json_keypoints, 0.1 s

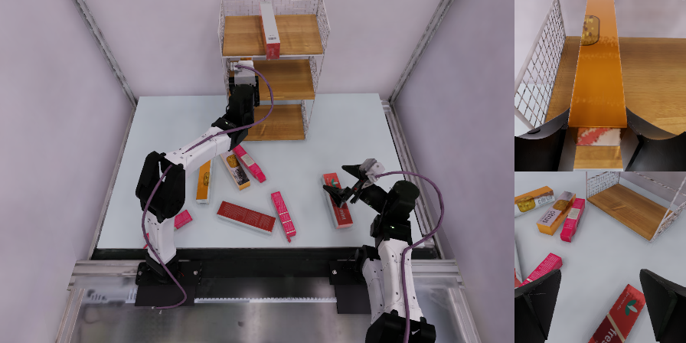R 239 -219 202, 71 71 -5, 71 -70 8, 87. L 539 56 284, 100 1 -6, 1 -100 3, 38. Camera -173 9 947, 50 1 -86, 0 -100 -2
{"right": {"points": [154.4, -303.3, 208.4, 201.3, -181.1, 197.9, 276.9, -256.0, 206.1]}, "left": {"points": [418.8, 55.2, 290.7, 538.9, 27.5, 284.8, 538.2, 85.4, 283.4]}}

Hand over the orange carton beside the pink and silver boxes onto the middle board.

{"right": {"points": [154.3, -303.3, 208.5, 201.1, -181.0, 198.0, 276.9, -256.1, 206.3]}, "left": {"points": [422.7, 57.0, 281.0, 542.9, 13.9, 271.9, 542.0, 103.0, 273.2]}}
